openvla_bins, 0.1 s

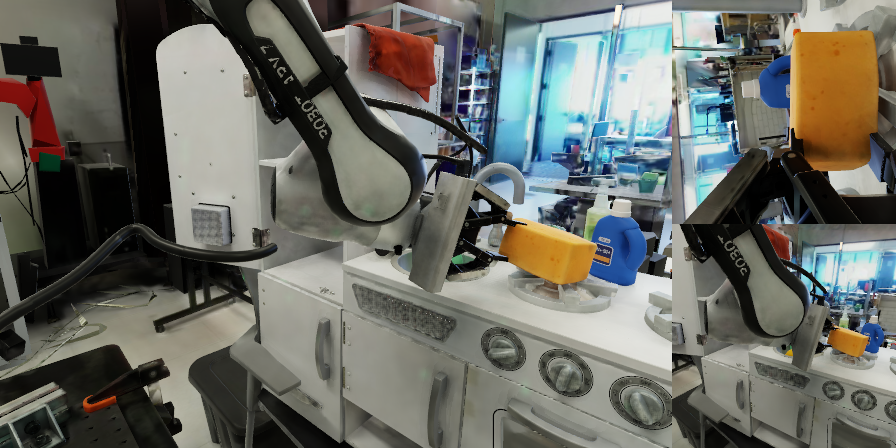R 250 24 589, 94 18 28, -24 95 20, 47. Camera 253, 0 -97 -26

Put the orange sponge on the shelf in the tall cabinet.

127 126 127 128 128 128 20
